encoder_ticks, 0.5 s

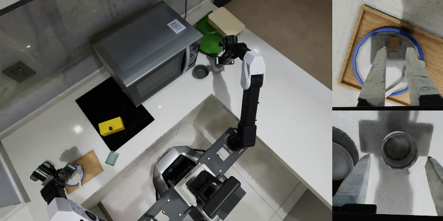R joints -35 139 -110 41 -2 4, 409 -612 68, 28 -22 -93, -63 -78 -1, 68. L joints 13 141 -103 28 -3 -1, 491 455 52, 42 9 -90, 23 -97 1, 24. Camera 164 69 926, 26 -23 -94, -66 -75 0
1650,3631,792,2518,2027,2096,68,2198,3656,880,2368,2018,2033,24

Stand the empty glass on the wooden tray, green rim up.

1650,3631,792,2518,2027,2096,70,2243,3536,1139,2177,1818,2214,39
